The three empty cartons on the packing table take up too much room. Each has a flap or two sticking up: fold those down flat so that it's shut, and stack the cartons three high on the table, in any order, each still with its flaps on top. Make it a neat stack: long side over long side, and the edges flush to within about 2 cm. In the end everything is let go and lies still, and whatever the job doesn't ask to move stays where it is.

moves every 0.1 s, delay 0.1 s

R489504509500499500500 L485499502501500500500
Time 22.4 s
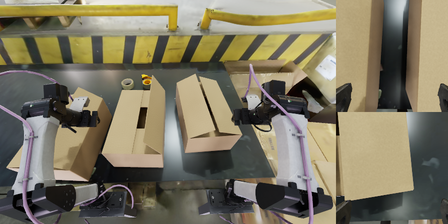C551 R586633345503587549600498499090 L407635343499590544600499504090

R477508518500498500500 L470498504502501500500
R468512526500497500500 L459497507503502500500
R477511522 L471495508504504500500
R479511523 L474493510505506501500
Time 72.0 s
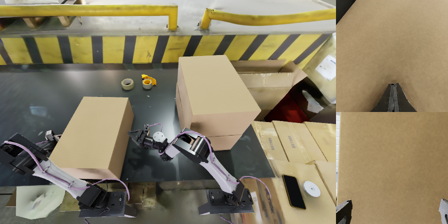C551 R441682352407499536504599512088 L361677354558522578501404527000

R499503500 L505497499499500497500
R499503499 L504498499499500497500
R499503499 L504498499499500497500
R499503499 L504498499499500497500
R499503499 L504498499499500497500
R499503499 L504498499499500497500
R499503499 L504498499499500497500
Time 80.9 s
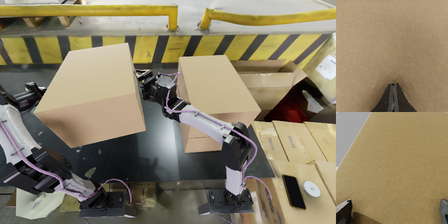C551 R461602384432497573502600506089 L392595364555523580486408536000

R505438450507476502500 L542440506518514507500
R497447450507477503500 L536449502516512506500
R508440450508476503500 L546439504520515509500
R501449448508477504500 L540448500518513508500
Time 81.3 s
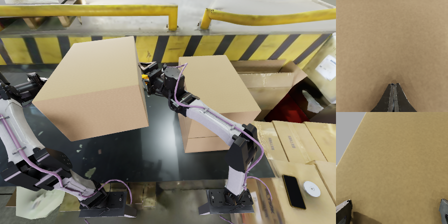C551 R467594385430498572503600506089 L398588368559520578490406532000

R510443448508475503500 L548442502521515510500
R501450448508476503500 L539450498519513508500
R511445448508475503500 L548445500521515510500
R520441447508476503500 L557441501523517510500
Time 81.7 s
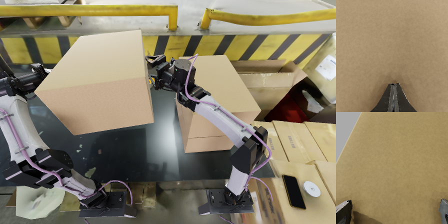C551 R475587385428499570504600506089 L405581371563517575494404527000

R513447447508476504500 L550446499522516510500
R514448447509477504500 L551448495523516509500
R512449446509476504500 L549451494522515509500
R511451448509477504500 L548454494522514509500
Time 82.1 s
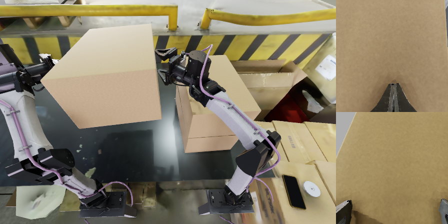C551 R486580384426500568504600505089 L415574374570513571499402520000

R518451450509478505500 L555453494523516509500
R520451448510477505500 L557454492524516509500
R512454447510477505500 L549456490523514508500
R513455448510477505500 L550459490523514507500
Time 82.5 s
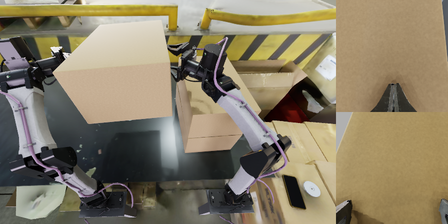C551 R498576384425501567505600505089 L427570376576511564503401513000

R514456449510476505500 L550461491523513507500
R518459454510476504500 L556463494524514507500
R519462459510476504500 L558465495525514506500
R517463459511475504500 L556466496525512506500
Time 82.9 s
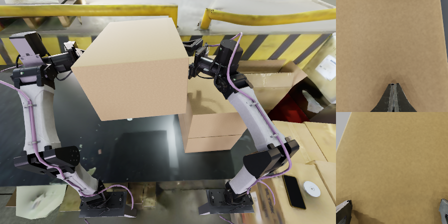C551 R510575386424501565505600505089 L439568377582509557507400507000

R514464459511473503500 L553467498526510505500
R513463458512473502500 L551470501526508504500
R513462459513472502500 L550471503527507504500
R512465459512473501500 L549473505527505503500
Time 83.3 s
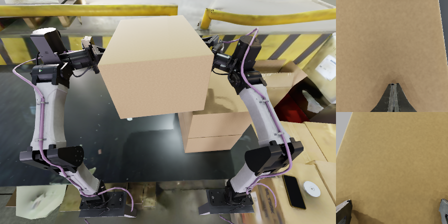C551 R524572389422500562504600505089 L454566378586507550509400497000

R512468460512474500500 L549475507527504502500
R513468460512475500500 L549476508528503501500
R513469460512476499500 L549476509529502501500
R514469461512478499500 L550475509530501500500
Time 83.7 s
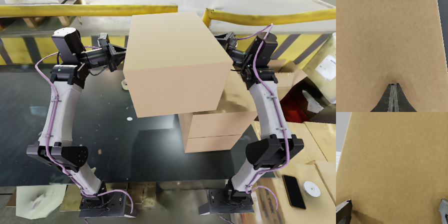C551 R537571391419498558503600507089 L468567381589504546511402486000

R513469461511480498500 L551474508531500499500
R499471458511481498500 L537474504527500498500
R499471459510482497500 L537475504527498497500
R501472460510483496500 L540475504528497497500
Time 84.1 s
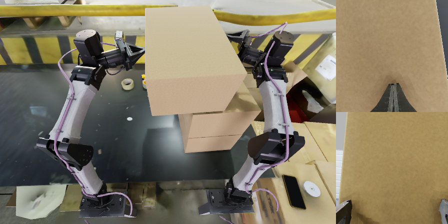C551 R550570393418496557501600508089 L480567383589499545513405472000

R496474461509484496500 L536476502525498497500
R501477466509487496500 L543478501526498496500
R502478469508488496500 L545479502526497495500
R496478468508487496500 L539478499524497495500
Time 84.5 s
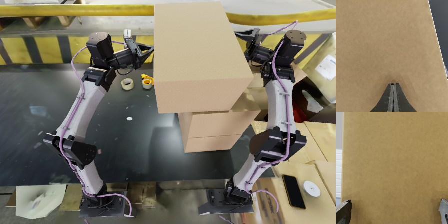C551 R560569393418495558501599510089 L489567387588494548515409462000

R500478471508490496500 L545480498524496493500
R501478473508491496500 L546481498525494492500
R495477471508491496500 L540479496523495492500
R496477474508493496500 L543481494523495491500
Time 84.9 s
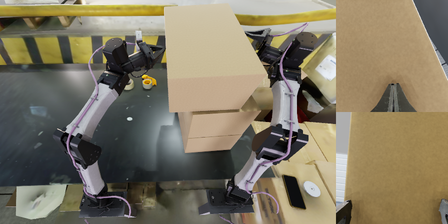C551 R571569395422494562501599511089 L500569389584487552516414452000

R494477476508494496500 L542482493521495491500
R490477476508493496500 L538481492520495490500
R488477476508493496500 L538481489519497491500
R484477476507492495500 L535481486518499491500
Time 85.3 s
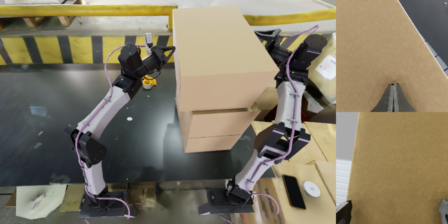C551 R580569397426493567501599512089 L509570392579479557518418446000

R481476476507492495500 L533481484517500491500
R478476475507492495500 L530481483515501492500
R474478474506491495500 L528484482513503493500
R471478473505490495500 L526486481511505495500
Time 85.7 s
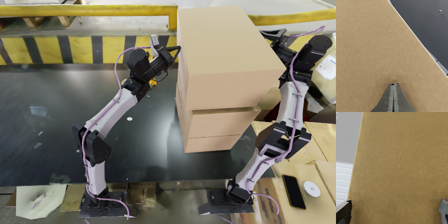C551 R585569398428492569502599513089 L514569393575473560519421442000

R469479473505489495500 L526487481510506495500
R469479473505489495500 L527489480509507496500
R469479473505489495500 L529490480509508496500
R468479474505489495500 L529490479509508496500
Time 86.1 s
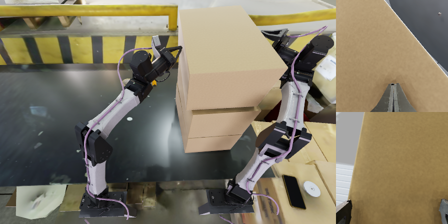C551 R586569398429492570502599513089 L515570394574472561519422441000

R467479473505489495500 L528488478509508496500
R465478472505488495500 L526485476509509496500
R464478472505488495500 L525483474510509496500
R463478472505488495500 L525482474510509496500
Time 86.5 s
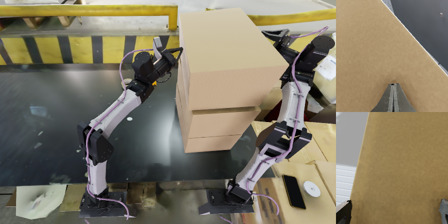C551 R588569399430492571502599513089 L516572395573472562520421442000

R463478472505488495500 L525482474510509496500
R463478472505488495500 L525482474510509496500
R463478472505488495500 L525482474510509496500
R463478472505488495500 L525482474510509496500
R465481473504488495500 L526485473509509496500
R467485473503488496500 L528487473509510497500
R470491475502487497500 L531491472508510497500
R472497476500487497500 L533495471508510498500
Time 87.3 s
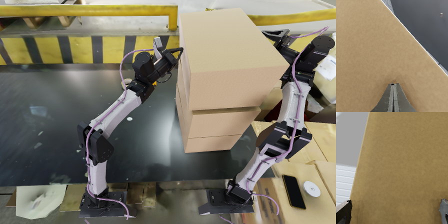C551 R588570399430492571502599513089 L517572394573472562520421442000

R473499476499487497500 L533498472507510498500
R471496474500486497500 L531500474506509498500
R469492473501486496500 L528498475506508498500
R467490472502485496500 L526495475507508497500
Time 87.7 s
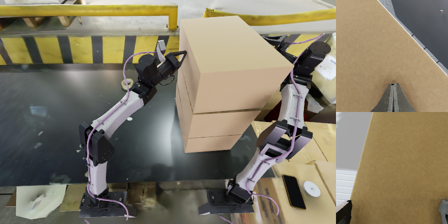C551 R591576401431493572498600508089 L520574392575474561519421442000

R466487471502485495500 L525497476506508498500
R467489471502485495500 L526498477505508499500
R467488472501486495500 L525499477505508499500
R468491473501486495500 L526501477504508500500
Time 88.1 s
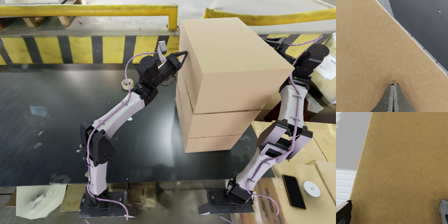C551 R592577401431493572498600507089 L521574392574472561519422441000

R469493473500486496500 L527502476504509500500
R469493473499486496500 L527502476503509500500
R469493473499486496500 L527502476503509500500
R469493474498486497500 L527502476503509500500
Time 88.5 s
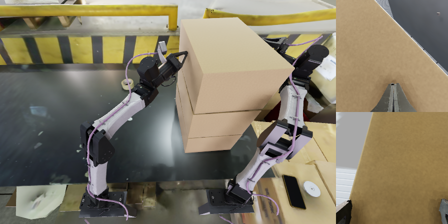C551 R592577401430493571498600509089 L521574392574471561519422440000

R469493474498486497500 L527502476503509501500
R469493474498486497500 L527502477503509501500
R469493474498486496500 L527502477503510501500
R469493474497486496500 L527502477503510501500
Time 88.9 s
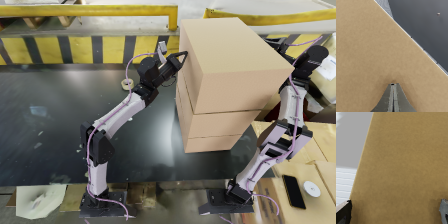C551 R592577401430492571498600509089 L521574392574471561519422440000

R469493474497486496500 L527502476503510501500
R475493478498489497500 L520498480503507500500
R481493482499492498500 L513495484503505499500
R487493486500495498500 L507491488504503498500
R493493489500497498500 L501488491504501497500
R501494490500500499500 L493487497504499497500
R509494491501502499500 L485486503504497497500
R518495490501505499500 L477488508503495497514
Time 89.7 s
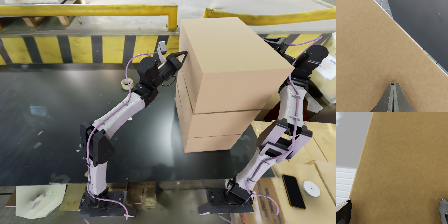C551 R592577401430492571498600509089 L521574392574471561519422440000

R524496489501506499500 L468490513503493497508
R526498487501508500500 L463492511503492497524
R524500487500509501500 L459488506503492497517
R520500487500510501500 L457479498505492496532
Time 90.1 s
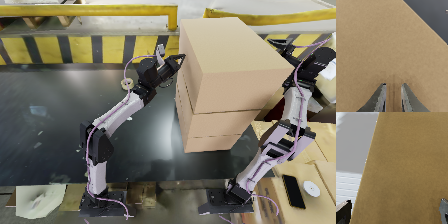C551 R600579400435493575498600508089 L518583397574479564524420446020

R518494484503511500500 L456467490508493494522
R515488481504511499500 L456460487510493493533
R513487482504510499500 L459460488510493493522
R511487484505509499500 L464461490510493493512
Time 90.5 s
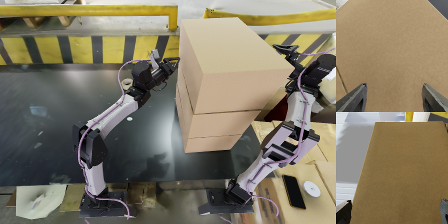C551 R607583398442493581496600506089 L510588398572486568529418451062

R506488487504506499500 L471462492510494493500
R505489488504506499500 L474464493510494493522
R504488487504505499500 L474465493510494493522
R505489487503506499500 L472466493510494493512
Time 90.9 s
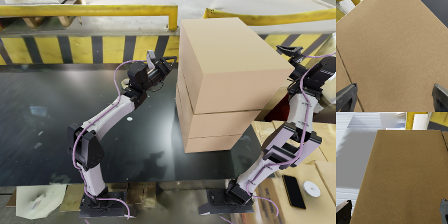C551 R610583397446492584496600507089 L507589397571487569531417453083

R506487486503506498500 L471463493510494493500
R505486485504506498500 L470461492511494493500
R504487486503505499500 L472460492511494493500
R501488487503504499500 L475460492511495493500
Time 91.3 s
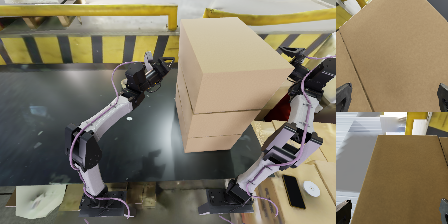C551 R612584397450492586496600507089 L504591398570489570532417455089

R499487488503503498500 L479459492511495493500
R497487488503502498500 L480460493511495493500
R497487488503502498500 L481460493511495493500
R497486488503502498500 L481460493512495493500
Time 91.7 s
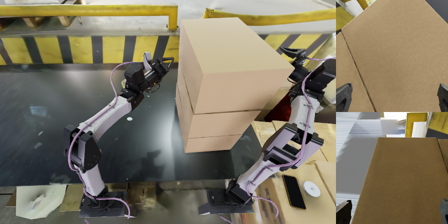C551 R613584397451492587496600507089 L503591398570489570532417455089

R497486488503502498500 L481459492512495493500
R497487488503502498500 L481459492512495493500
R497487488503502498500 L481459492512495493500
R497486488503502498500 L480459493512495493500
R497487488503502498500 L481459492512495493500
R497486488503502498500 L482461493511495493500
R497487488503502498500 L485465494511496493500
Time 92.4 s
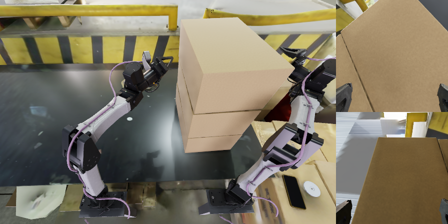C551 R613584397451492587496600507089 L502589397570488571532417454089

R497487488503502498500 L486469496510496493500
R497486488503502498500 L486469496510496494500
R497487488503502498500 L486469496510496494500
R497487488503502498500 L486469496510496494500
R497487488503502498500 L486469496510496494500
R497486488503502498500 L486469496510496494500
R497486488503502498500 L486469496510496494500
R497487489503502498500 L487470496509496494500
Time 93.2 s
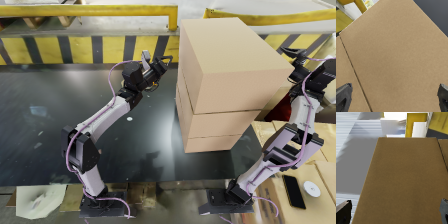C551 R613583396451492587496600507089 L501588397569487571532417453089

R497491492 L490475496508497495500
R499493493 L495482496506498496500
R499494494 L498489498504499497500
R499493493 L498493500503499498500
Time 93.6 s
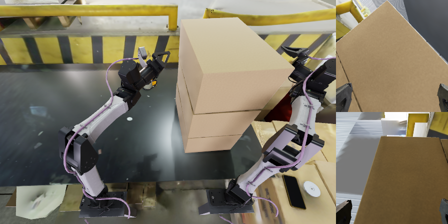C551 R613582395452491587497600508089 L499583396567481571530419450089

R499493493 L499494500502499498500
R498493493 L499494500502500498500
R498493494 L499494500502500498500
R498493493 L499494500502500498500
R498493493 L499494499502500498500
R498493493 L499494499502500498500
R498493493 L499495500
R498493493 L499495500
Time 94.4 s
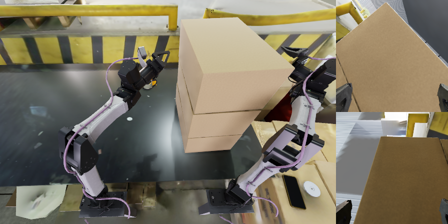C551 R613582395452491587497600508089 L499582396567480572530419449089

R498493494 L499496500
R499494496 L500496500
R500497498 L500496500
L500496500
